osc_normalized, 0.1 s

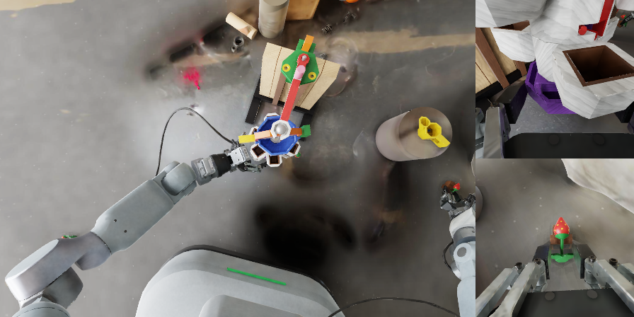R 397 -571 22, 62 -18 -77, -26 -97 1, 28. L 396 39 107, 54 -76 -35, -82 -58 -1, 84. Camera 289 69 967, 5 7 -100, 23 -97 -5

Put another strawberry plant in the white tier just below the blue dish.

[-0.001, -0.009, 0.005, -0.011, 0.000, 0.000, 1.00, 0.000, 0.000, 0.000, 0.000, 0.000, 0.000, 0.16]
